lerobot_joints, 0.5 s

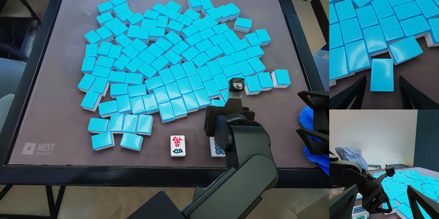R joints -45 29 43 -43 -17 65 -50, 541 -162 161, 30 92 26, 95 -31 -1, 79. L joints 49 3 -68 56 52 50 -40, 593 -39 31, 64 -3 -77, -5 -100 -1, 53. Camera 418 111 485, 37 0 -93, -1 -100 -1
{"right_j1.pos": -45.5, "right_j2.pos": 28.7, "right_j3.pos": 43.2, "right_j4.pos": -43.2, "right_j5.pos": -16.9, "right_j6.pos": 64.6, "right_j7.pos": -50.3, "right_grip.pos": 79, "left_j1.pos": 49.1, "left_j2.pos": 3.0, "left_j3.pos": -68.2, "left_j4.pos": 55.5, "left_j5.pos": 51.5, "left_j6.pos": 50.2, "left_j7.pos": -40.2, "left_grip.pos": 53}

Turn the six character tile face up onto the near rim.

{"right_j1.pos": -45.5, "right_j2.pos": 28.7, "right_j3.pos": 43.2, "right_j4.pos": -43.2, "right_j5.pos": -16.9, "right_j6.pos": 64.6, "right_j7.pos": -50.3, "right_grip.pos": 80, "left_j1.pos": 48.5, "left_j2.pos": 3.9, "left_j3.pos": -67.5, "left_j4.pos": 52.7, "left_j5.pos": 52.1, "left_j6.pos": 48.5, "left_j7.pos": -38.2, "left_grip.pos": 54}
